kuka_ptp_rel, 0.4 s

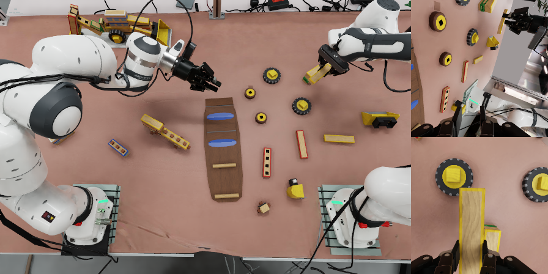R joints -27 17 32 -125 -3 139 -125, 553 -455 125, -2 13 -99, 76 65 7, 31. L joints -31 28 1 -110 -83 109 26, 434 9 214, -34 -88 -33, 19 -41 89, 29. Camera -49 27 1057, 31 3 -95, 0 -100 -3

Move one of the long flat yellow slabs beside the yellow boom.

R: PTP_REL {A1 -1.14, A2 0.10, A3 -3.17, A4 -2.57, A5 -2.58, A6 2.97, A7 1.79}
R: GRIP(0.0)
L: PTP_REL {A1 -0.02, A2 0.10, A3 0.00, A4 0.13, A5 0.06, A6 0.00, A7 -0.07}
L: GRIP(29.5)
